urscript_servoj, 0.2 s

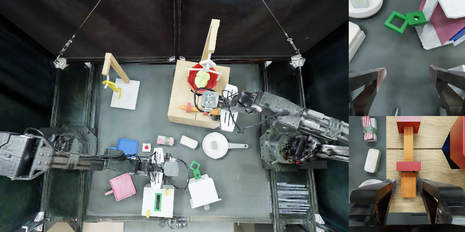R joints -27 -15 26 10 54 -20, 131 -130 207, 7 41 -91, 99 -17 0, 30. L joints -10 9 34 -7 8 -4, -89 22 75, -14 -61 -78, -99 5 13, 61. Camera -1 1 881, 17 2 -98, 0 -100 -2
servoj([-0.4689, -0.2554, 0.4523, 0.1693, 0.9462, -0.3492]) # right
rq_move(130) # right
servoj([-0.1809, 0.1624, 0.5922, -0.1239, 0.1368, -0.0760]) # left
rq_move(0) # left

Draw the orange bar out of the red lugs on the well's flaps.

servoj([-0.4678, -0.2536, 0.4452, 0.1682, 0.9518, -0.3439]) # right
rq_move(255) # right
